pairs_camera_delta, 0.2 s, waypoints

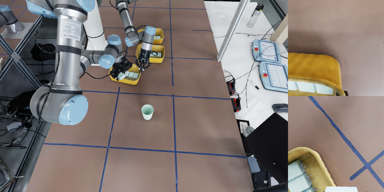R -163 -135 1208, 1 57 82, -69 60 -41, 62. L -23 -183 1302, -23 90 38, 96 27 -7, 8. Camera 1017, -1 -57 -82

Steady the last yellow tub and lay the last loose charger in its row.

R: position x=-24 y=-74 z=+64 rotation rx=-0.2 ry=-13.5 rz=-19.1 grip=-18 | L: position x=+0 y=+0 z=+0 grip=-8
